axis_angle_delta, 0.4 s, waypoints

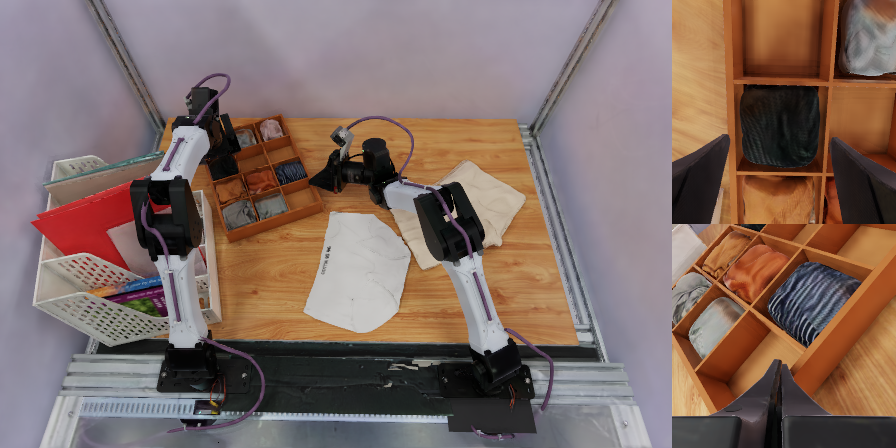R 492 88 66, 25 95 -17, 84 -30 -46, 0. L 551 346 96, 56 23 -80, 40 -92 2, 70. Camera -173 6 958, 51 2 -86, 2 -100 -1

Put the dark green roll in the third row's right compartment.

right position: -0.1 -0.1 -1.5; rotation: -0.76 0.53 -0.38 2.7
left position: 0.2 0.2 -1.5; rotation: -0.01 0.72 -0.69 1.6; gripper: 7.1
